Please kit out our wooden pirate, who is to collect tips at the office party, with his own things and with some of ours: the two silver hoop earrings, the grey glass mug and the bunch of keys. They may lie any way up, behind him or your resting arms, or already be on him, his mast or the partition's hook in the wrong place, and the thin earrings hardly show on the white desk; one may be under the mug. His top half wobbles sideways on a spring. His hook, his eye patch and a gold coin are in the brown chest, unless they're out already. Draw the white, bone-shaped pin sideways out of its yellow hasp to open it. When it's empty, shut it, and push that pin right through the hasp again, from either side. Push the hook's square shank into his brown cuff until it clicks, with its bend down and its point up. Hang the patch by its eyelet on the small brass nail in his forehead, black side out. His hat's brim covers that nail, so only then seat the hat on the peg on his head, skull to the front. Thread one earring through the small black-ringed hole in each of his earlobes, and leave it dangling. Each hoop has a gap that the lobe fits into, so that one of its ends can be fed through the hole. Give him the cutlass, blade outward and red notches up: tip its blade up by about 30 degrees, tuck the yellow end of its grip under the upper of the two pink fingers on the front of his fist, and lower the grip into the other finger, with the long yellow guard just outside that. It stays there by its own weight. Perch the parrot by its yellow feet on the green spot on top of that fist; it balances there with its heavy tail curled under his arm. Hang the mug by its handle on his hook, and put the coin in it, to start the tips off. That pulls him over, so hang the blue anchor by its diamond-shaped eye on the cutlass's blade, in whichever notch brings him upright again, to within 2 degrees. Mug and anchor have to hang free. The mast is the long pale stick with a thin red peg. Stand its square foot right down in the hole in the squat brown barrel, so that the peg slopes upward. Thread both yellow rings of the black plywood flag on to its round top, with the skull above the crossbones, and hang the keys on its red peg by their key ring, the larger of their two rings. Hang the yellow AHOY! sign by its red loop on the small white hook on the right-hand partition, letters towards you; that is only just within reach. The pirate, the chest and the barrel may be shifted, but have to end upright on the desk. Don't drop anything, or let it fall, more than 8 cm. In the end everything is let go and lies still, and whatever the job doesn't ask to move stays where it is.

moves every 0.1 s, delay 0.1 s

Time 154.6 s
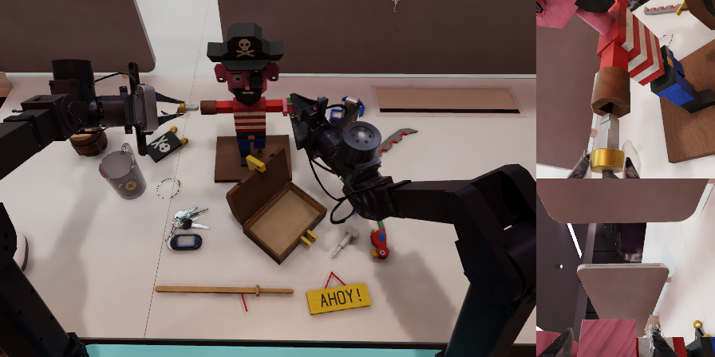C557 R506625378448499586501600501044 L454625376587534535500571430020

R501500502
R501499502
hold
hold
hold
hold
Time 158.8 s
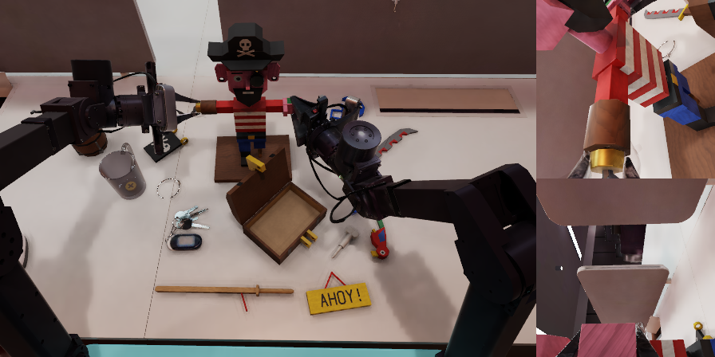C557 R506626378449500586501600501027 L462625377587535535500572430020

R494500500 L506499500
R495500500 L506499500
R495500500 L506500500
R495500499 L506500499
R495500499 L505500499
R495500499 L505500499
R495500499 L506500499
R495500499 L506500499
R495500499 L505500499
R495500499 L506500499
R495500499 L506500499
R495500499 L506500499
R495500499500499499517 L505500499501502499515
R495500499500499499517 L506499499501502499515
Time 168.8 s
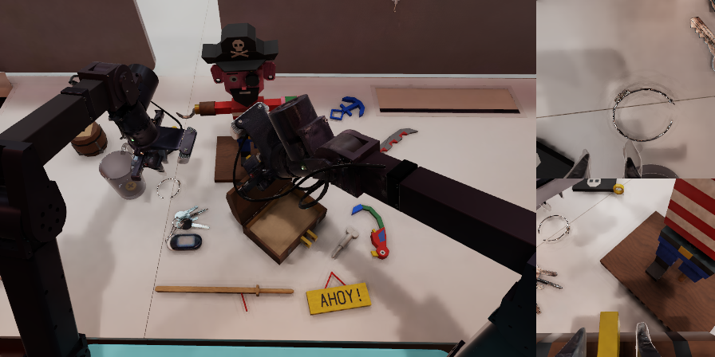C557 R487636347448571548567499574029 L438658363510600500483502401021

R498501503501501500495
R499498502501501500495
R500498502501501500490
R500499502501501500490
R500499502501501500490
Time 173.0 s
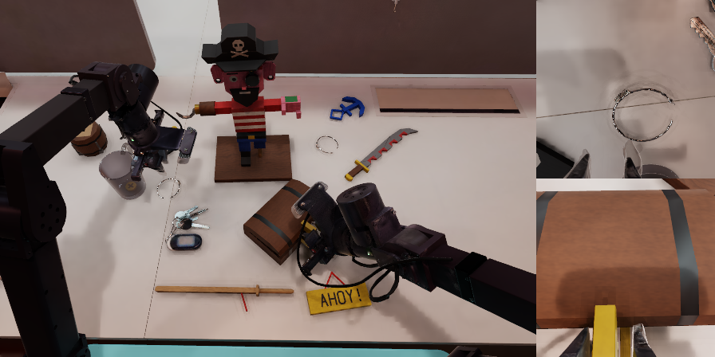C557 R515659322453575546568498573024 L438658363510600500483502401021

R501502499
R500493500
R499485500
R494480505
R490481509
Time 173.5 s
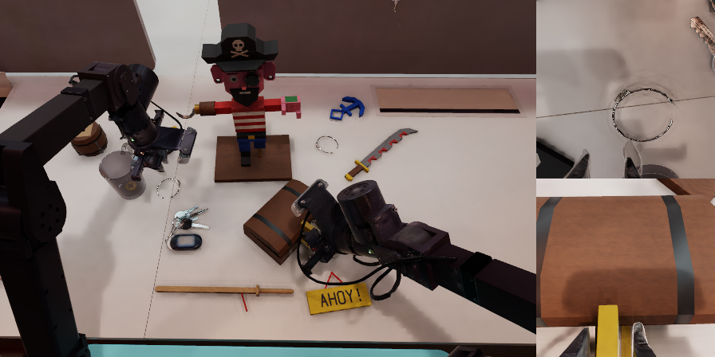C557 R514655323453575546568498574024 L438658363510600500483502401021

R484491515
R480499518
R485506514
R491507510
R496509505
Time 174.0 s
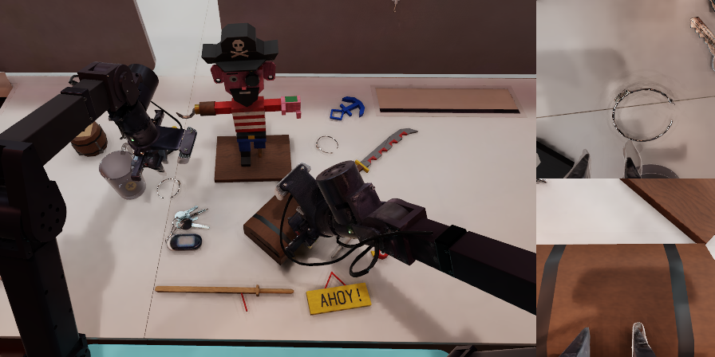C557 R507655328453576545567498574024 L438658363510600500483502401021

R498510503
R499507501
R500503501
R501503499
R501503499
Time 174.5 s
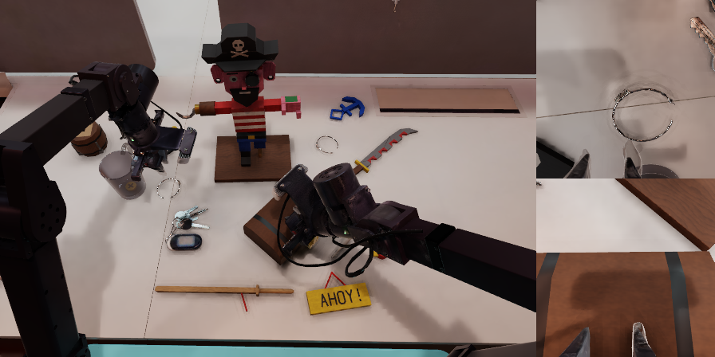C557 R506657330453575546568498574024 L438658363510600500483502401021

R503497497
R505491495
R509479492
R510469492
R508471492
R507479493
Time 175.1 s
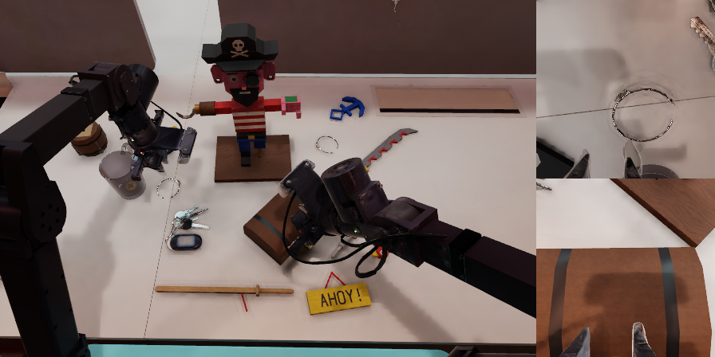C557 R509649327453575546568498573024 L438658363510600500483502401021

R504490495
R501495498
R500497499
R499497500
R499497500
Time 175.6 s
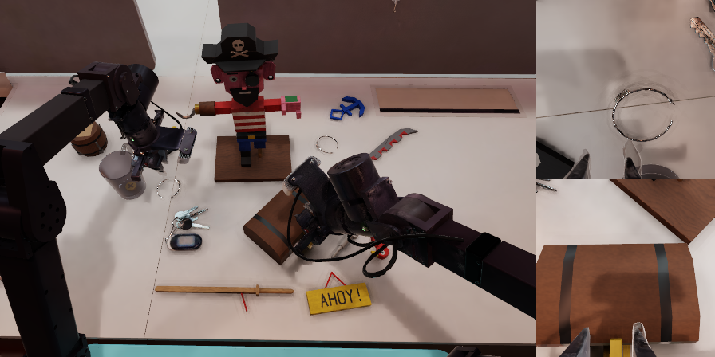C557 R511646325454576545568498573024 L438658363510600500483502401021

R499497500
R499498500
hold
hold
hold
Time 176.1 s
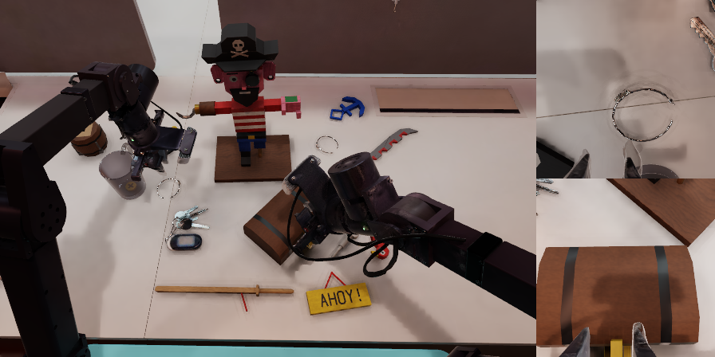C557 R510645325453576545568498574024 L438658363510600500483502401021

R501500499500497499505
R502501498499495497505
R504503496500490493500
R506506494500487490500
R509508493500484488500
R510508494500482488500
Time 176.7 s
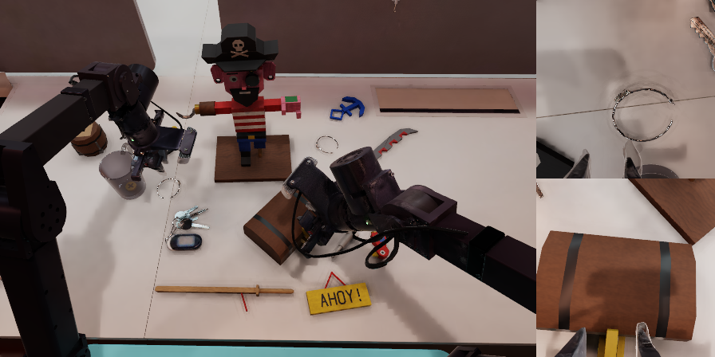C557 R512646324455580538556492583029 L438659363510600500483502401021

R510508495500481488500
R510508496500481488500
R511508496500481488500
R511508496500480489500
R511508496499479490500
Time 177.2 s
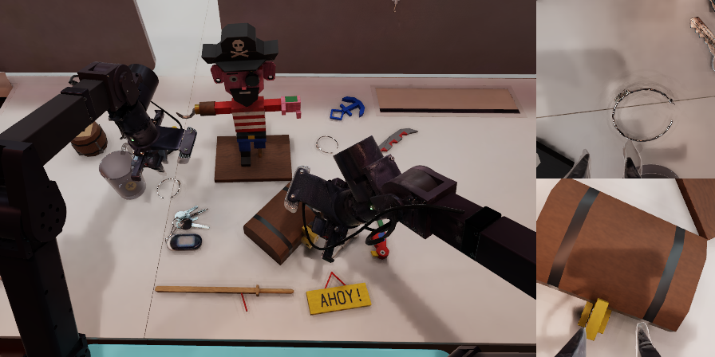C557 R517648323460587528531484594029 L438659363510600500483502401021

R511508497499479491500
R510507497499481492500
R509506496499484493500
R506505496499487495500
R505505496499490497500
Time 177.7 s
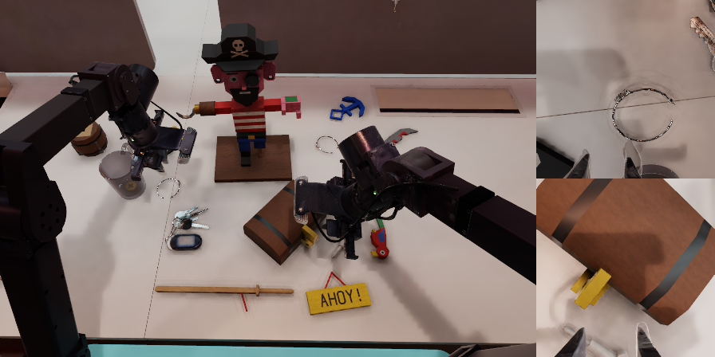C557 R522650324465592518503482598029 L438659363510600500483502401021

R506505497498488496500
R508505497498485495500
R510507496498481494500
R511508495497479494500
R511509496497478494500
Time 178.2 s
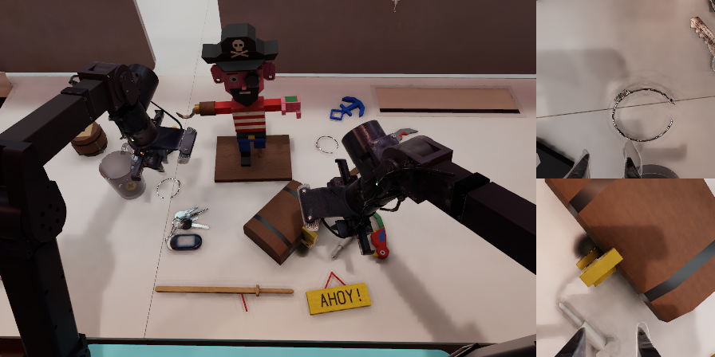C557 R526651324469595509477484596029 L438659363510600500483502401021

R511509496497478495500
R511509495497478495500
R512509495496478495500
R513510496495478494500
R513511496495480494500
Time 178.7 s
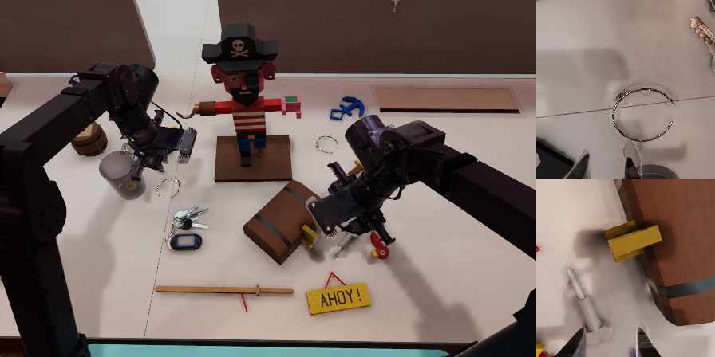C557 R531655324475597496446489583029 L438659363510600500483502401021

R511509495497486495500
R510507495497489496500
R510507496497490496500
R510508497496490496500
R510507496496491496500
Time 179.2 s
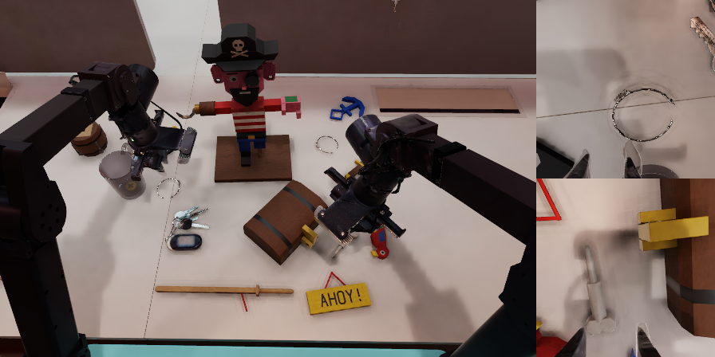C557 R534657325480597489431494572029 L438659363510600500483502401021

R509506496496492496500
R509506495496492496500
R507505496497495497500
R505503495498497498500
R504502495498499498500
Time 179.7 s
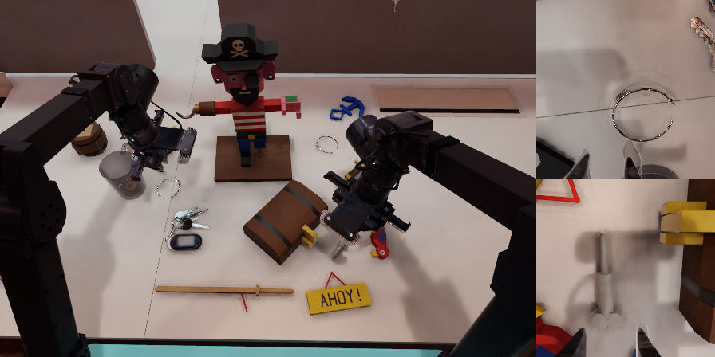C557 R536659325484598486425497566029 L438659363510600500483502401021

R503502495498499498500
R503502495
R503502495
R503502496
R502502497
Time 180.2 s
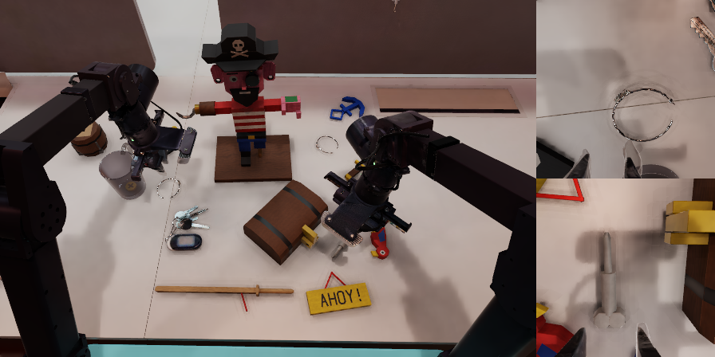C557 R537659324485598485424498565029 L438659363510600500483502401021

R501501498
hold
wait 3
R499506499499500501500
R498512497498500502500
R496519497498500503500
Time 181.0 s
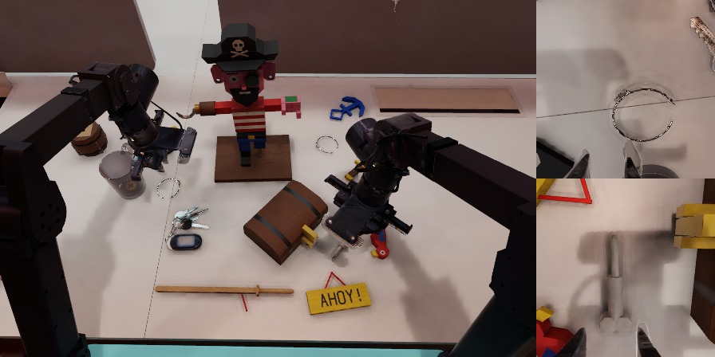C557 R537662323486597483424501565029 L438659363510600500483502401021

R494522497498500504500
R493519499499500504500
R493514500500500503500
R494510501
R495508500
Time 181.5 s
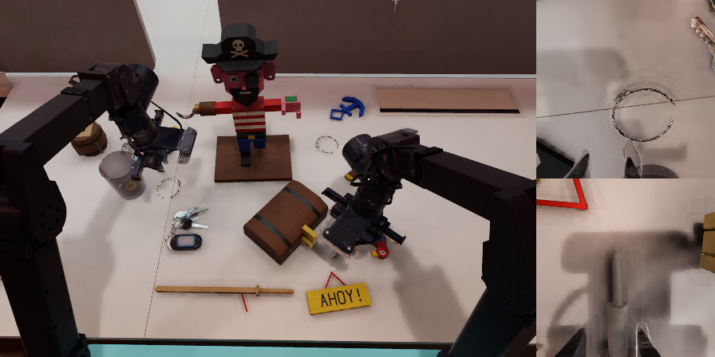C557 R536670321484597480424501565029 L438659363510600500483502401021

R496504500
R496501501
R497499501500501502495
R497499501500501502495
R497499501500501502495
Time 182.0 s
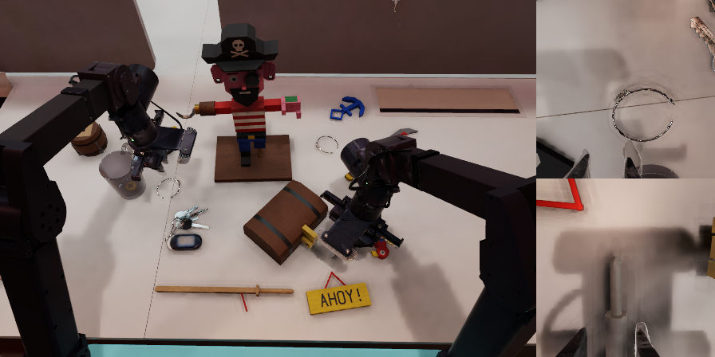C557 R536671321484597480424500565025 L438659363510600500483502401021

R497499500500501502495
R497499501500501501495
R498499501500501501495
R500499501501500501495
R500500500501500500495
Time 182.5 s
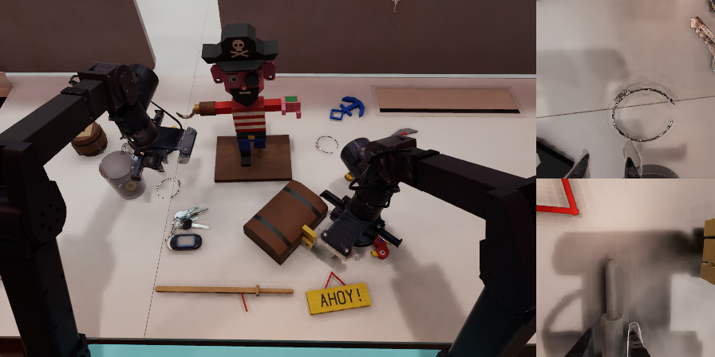C557 R535671321482596480424499565017 L438659363510600500483502401021

R500500500500500500495
R500499500500500500495
R500499500500500500495
R500500500500500500495
R500500500500500500495
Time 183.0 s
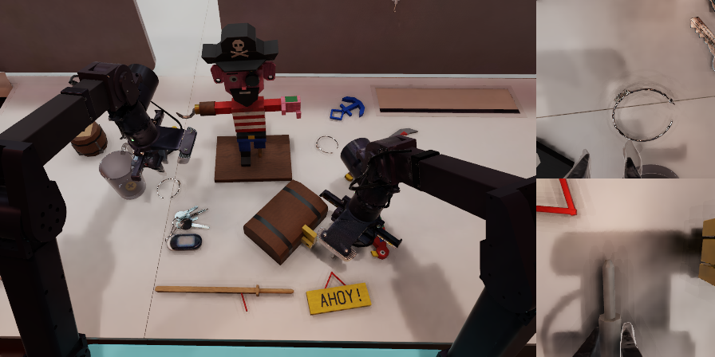C557 R535671321482596481424499565012 L438659363510600500483502401021

R500500500500500500495
R500500500500500500495
R500494500500500500508
R500488500
R500478499
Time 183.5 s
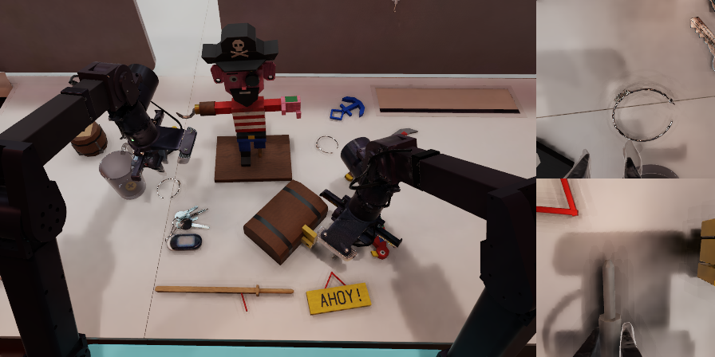C557 R535669322482596481424499565012 L438659363510600500483502401021

R501473498
R501477498
R501483498
R500492498
R500497499
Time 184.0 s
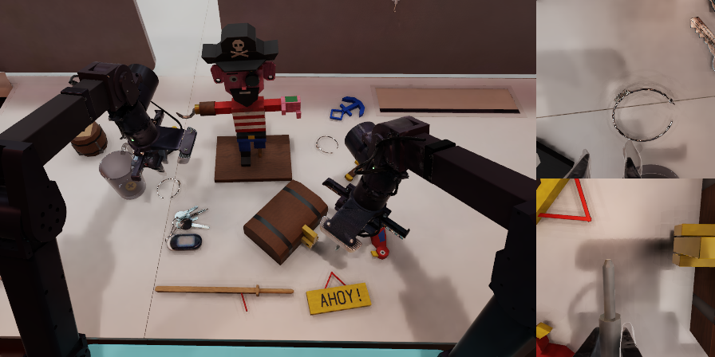C557 R535660322482596481424499565012 L438659363510600500483502401021

hold
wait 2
R502496501499500502500
R504492503498499505500
R504492507500499506500
R503495510501499506500
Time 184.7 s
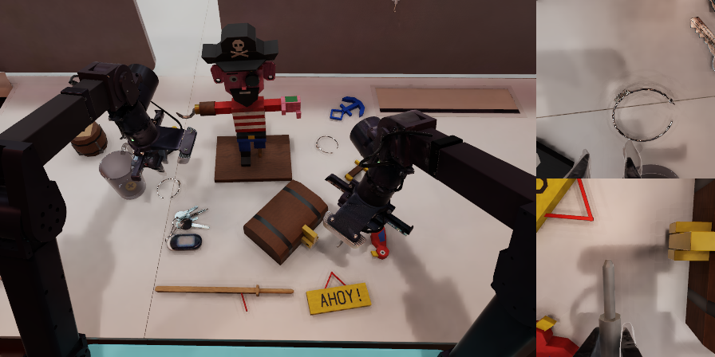C557 R536657323478596480425496566012 L438659363510600500483502401021

R499501516505500507500
R496506521509502507500
R492512521510502507500
R490513517509501507500
R490512514508501506500
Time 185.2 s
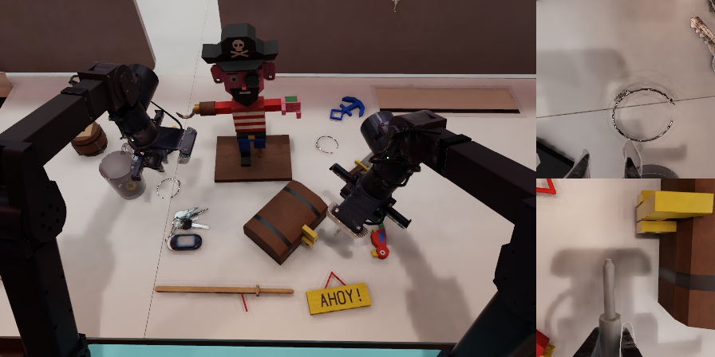C557 R535660329469595490426483566012 L438659363510600500483502401021

R492510511506501505500
R493508509505501504500
R495505507503501503500
R496505505503500502500
R495506504502500502500
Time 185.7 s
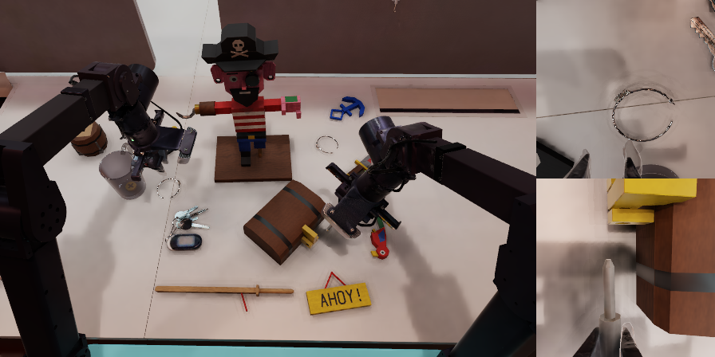C557 R532664333464593498429474565012 L438659363510600500483502401021

R495507504502500502500
R494507505502500502500
R495507504502500502500
R497505503
R498503502
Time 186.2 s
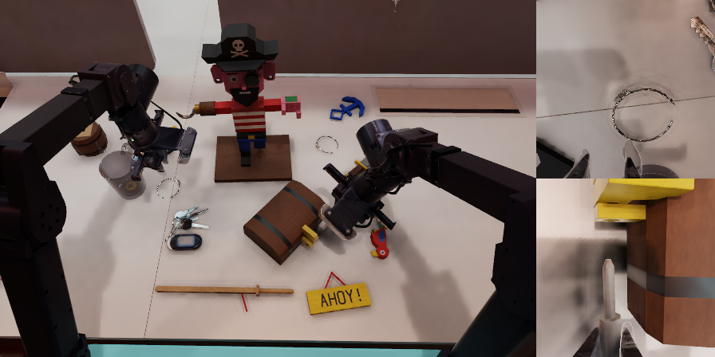C557 R531666335462592500429471564012 L438659363510600500483502401021

R499502501
hold
R499502500
R499502500
hold
hold
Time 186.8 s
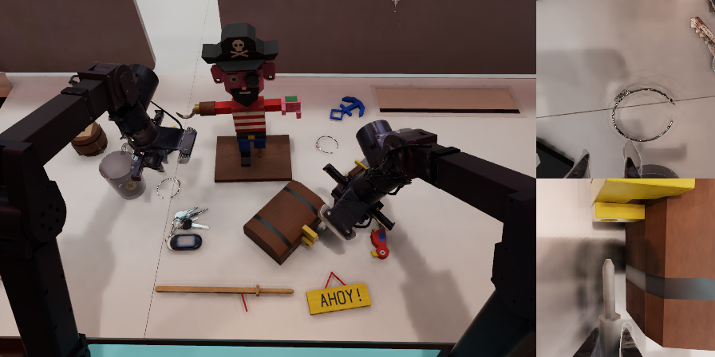C557 R530666335461592500429470564012 L438659363510600500483502401021

hold
hold
R496500497
R492501493
R491500492
R493498494
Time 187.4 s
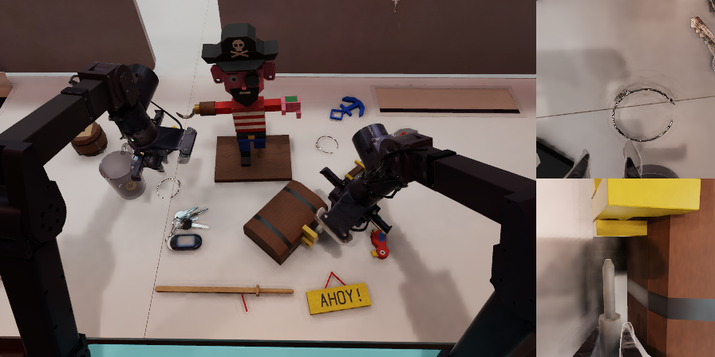C557 R528667333461592499429471564012 L438659363510600500483502401021

R495497496
R496498496
R496498495
R495499494
R493500493
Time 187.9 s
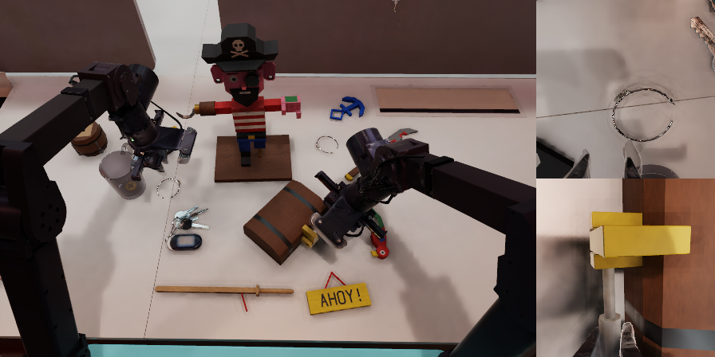C557 R525667330461592500430470564012 L438659363510600500483502401021

R493500493
R497499496
R498499497
R498499497
R497499496
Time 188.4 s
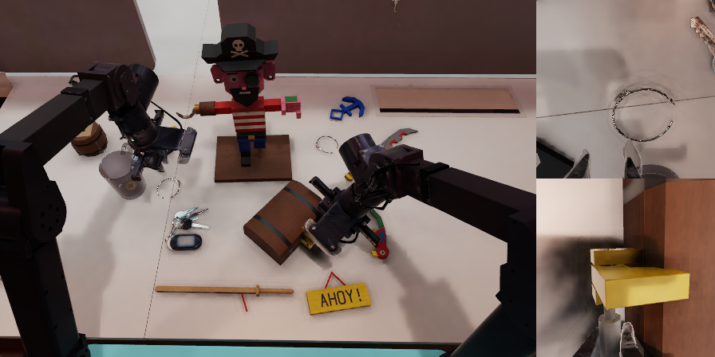C557 R523667328460592499429470564012 L438659363510600500483502401021

R497499496
R495499494
R494499494
R496499495
R497499496
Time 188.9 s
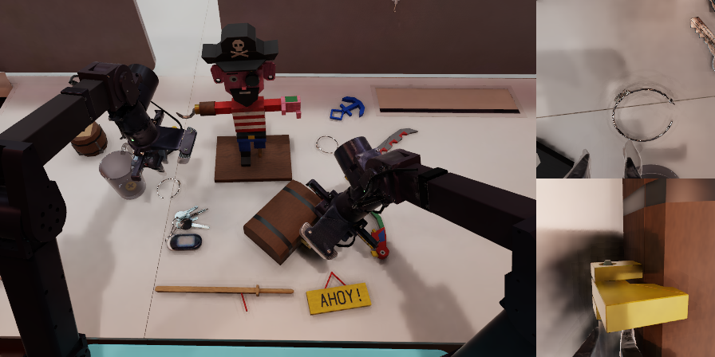C557 R522667326462592501430470564012 L438659363510600500483502401021

R497500497
R497500497
R497499497
R497499497
R498499497
R498500498
R499500498
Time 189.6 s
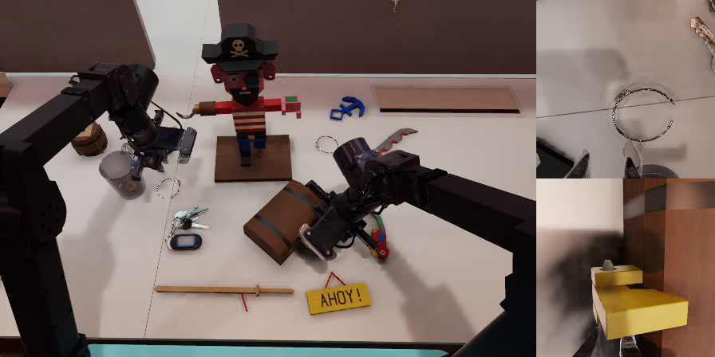C557 R521667326462593501429470564012 L438659363510600500483502401021

R499499499
hold
R499500499499500501514
R499500499499500501505
R502501502
R505501504
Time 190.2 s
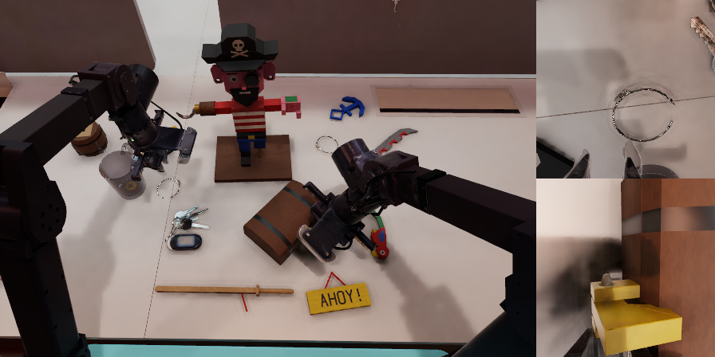C557 R520666324460591499429470564018 L438659363510600500483502401021

R504501504
R503501504
R502501503
R504495502
R506489501
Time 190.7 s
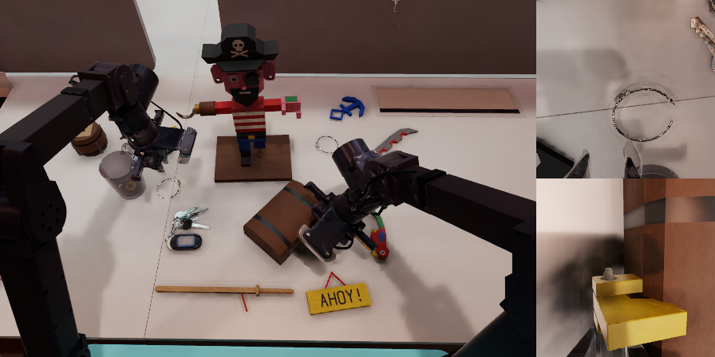C557 R521666325461592500429470564017 L438659363510600500483502401021

R508480500
R510474499
R509477498
R507482497
R503490497
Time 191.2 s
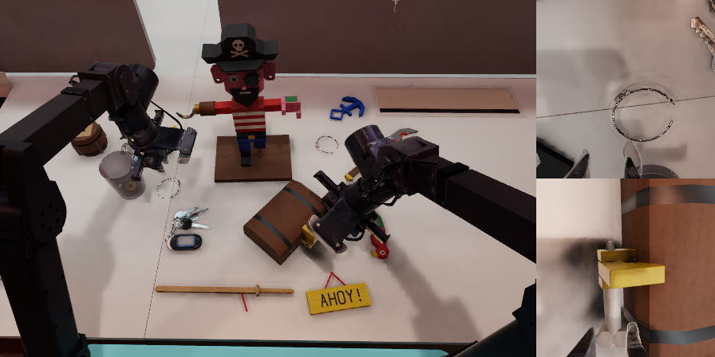C557 R525658325462592501430470565017 L438659363510600500483502401021

R501495498
R500497499
R499497499
R499497499
R498497499
R498498500
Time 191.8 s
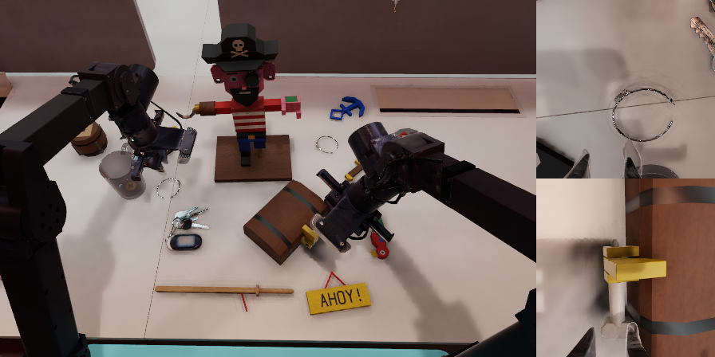C557 R526657325462592500430471565017 L438659363510600500483502401021

R499498500
hold
hold
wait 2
L501508500
L502516501501501500500
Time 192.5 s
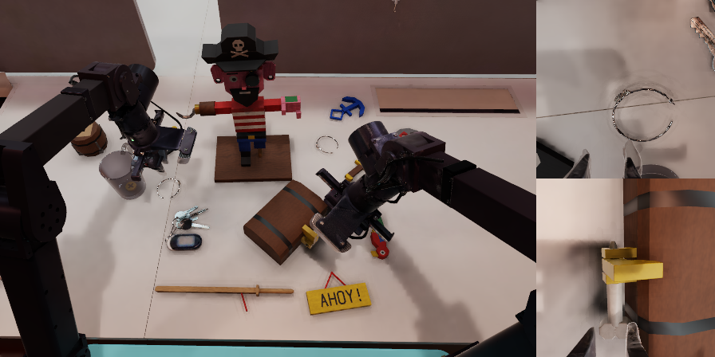C557 R525656325461592500429470564017 L438659363510600500483501401021

L503524502
L504528503
L503523503
L502515503
L501509503
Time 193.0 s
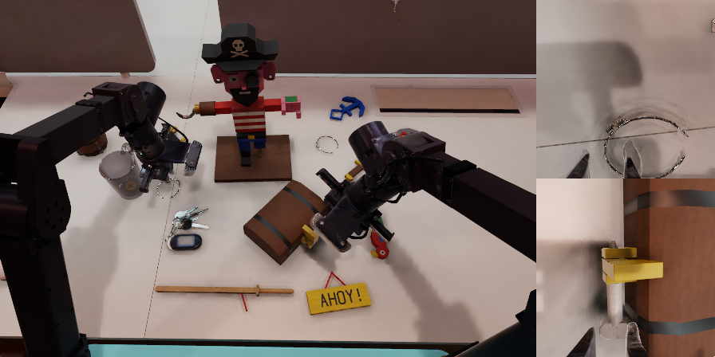C557 R525656325461592500429470564017 L439669363510600500482502402021

L501509502
L501508501
L501507501
L501505501
L501505501
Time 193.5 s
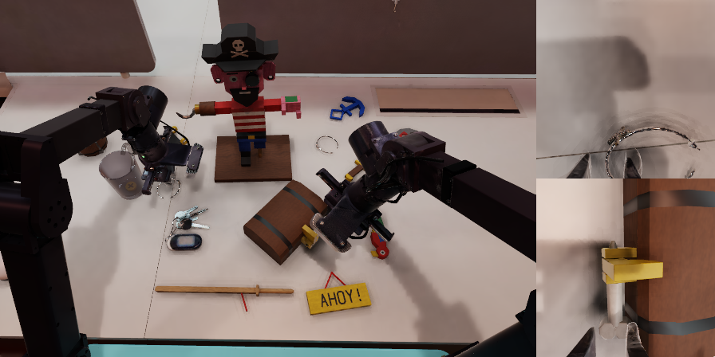C557 R525656325461592500429470564017 L440671363510600501482502402021

L501504501
L501504501
L501505501500500501479
L501505501500500501479
L500504502501500501492
L499504498
L499504498
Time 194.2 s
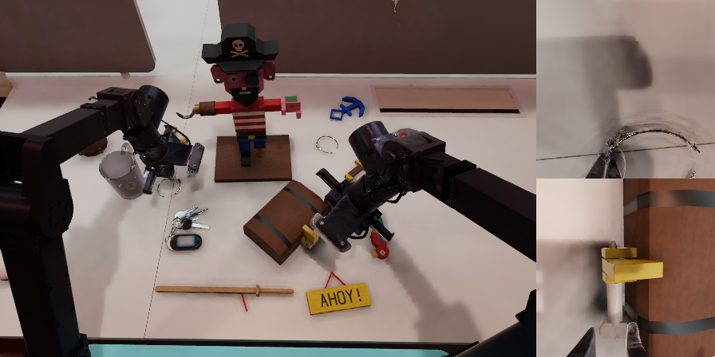C557 R525656325461592500429470564017 L440671364510600502482504402002

L499504498
L499498498
L499491498
L499479497
L499469498
L499469498
L499475498
L498485497
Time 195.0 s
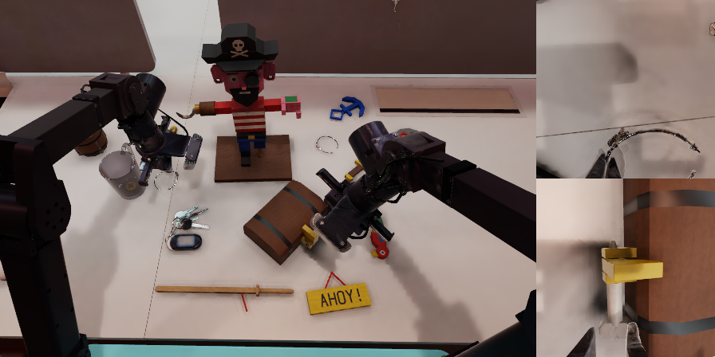C557 R525656325461592500429470564017 L440663364509600501482503402002

L498491497
L499493498
L499493499
L499494499
L499494499
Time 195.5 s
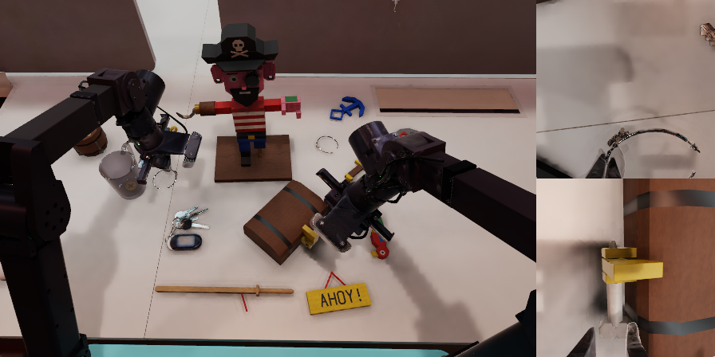C557 R525656325461592500429470564017 L440662363509600500482502402002

L499495500
L499497500
hold
hold
hold
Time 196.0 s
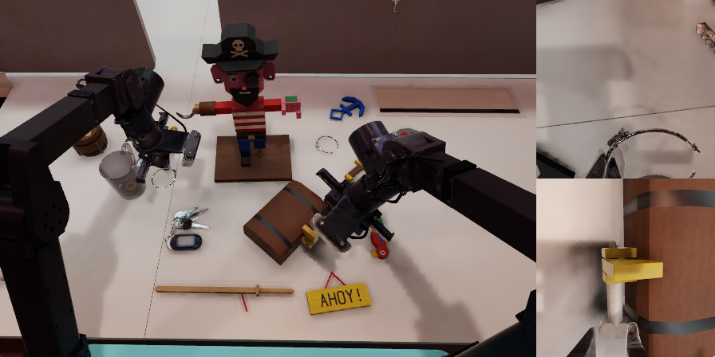C557 R525656325461592500429470564017 L440661363509600501482502402002

R502500500499502499500
R505499501498505498500
R510498503495511496500
R514497506493516494500
R516497509492518493500
R517498510492519493500
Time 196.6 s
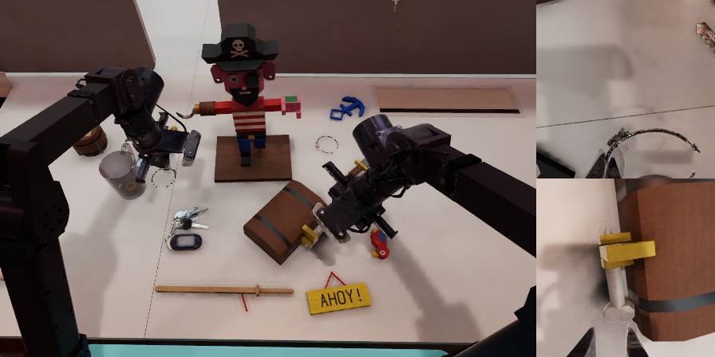C557 R528654327464593500438476574017 L440661363509600501482502402002

R514499510494517494500
R510500508495513495500
R508500508496512496500
R508500509496512496500
R509499515495515496500
